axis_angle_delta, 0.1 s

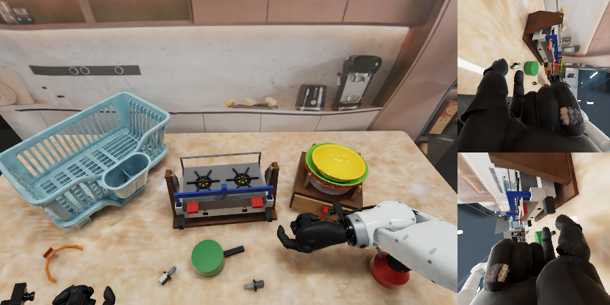R 420 -155 79, 56 45 -70, 38 -88 -27, 28, tips -6 -134 185, -7 -166 185, -10 -140 106, 3 -137 95, 18 -130 87. L 242 269 117, 60 -3 -80, 7 -99 9, 24, tips -5 137 181, -2 172 178, -15 141 92, 4 140 85, 17 139 82. Camera 92 -13 692, 70 2 -71, 2 -100 -1

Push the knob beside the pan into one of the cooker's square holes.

right position: 0.1 0.9 -0.6; rotation: -0.13 -0.64 0.75 2.1; gripper: 3.3; thumb: 0.0 0.0 0.0; index: 0.0 0.0 0.0
left position: 0.0 0.0 0.0; gripper: 2.7; thumb: 0.1 0.0 0.0; index: 0.0 0.0 0.0
